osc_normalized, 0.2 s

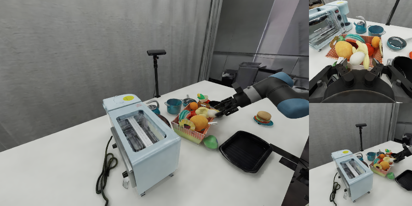R 597 -75 134, 59 43 -68, 52 -85 -9, 85. Camera 355 505 507, 71 -49 -50, -58 -81 -3

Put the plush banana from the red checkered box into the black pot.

[0.015, 0.013, -0.014, 0.000, 0.000, 0.000, -0.06]
